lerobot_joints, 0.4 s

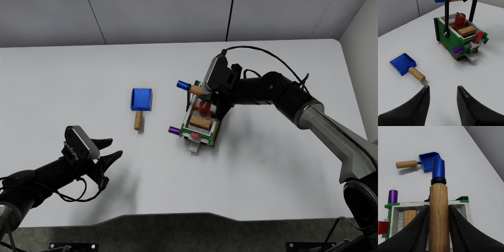R joints 23 102 -72 45 32 -80, 391 -38 185, 36 64 -68, 92 -38 13, 22. L joints 11 71 -20 91 -44 -49, 256 193 150, 55 -64 -53, -76 -65 0, 34. Camera 9 2 853, 40 0 -92, -1 -100 -1
{"right_j1.pos": 22.9, "right_j2.pos": 101.7, "right_j3.pos": -71.9, "right_j4.pos": 44.9, "right_j5.pos": 32.4, "right_j6.pos": -80.4, "right_grip.pos": 22, "left_j1.pos": 11.3, "left_j2.pos": 71.0, "left_j3.pos": -19.6, "left_j4.pos": 91.4, "left_j5.pos": -44.1, "left_j6.pos": -48.5, "left_grip.pos": 34}

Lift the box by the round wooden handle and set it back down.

{"right_j1.pos": 21.6, "right_j2.pos": 103.9, "right_j3.pos": -74.8, "right_j4.pos": 44.3, "right_j5.pos": 34.3, "right_j6.pos": -80.2, "right_grip.pos": 0, "left_j1.pos": 11.3, "left_j2.pos": 71.0, "left_j3.pos": -19.6, "left_j4.pos": 91.4, "left_j5.pos": -44.1, "left_j6.pos": -48.5, "left_grip.pos": 34}
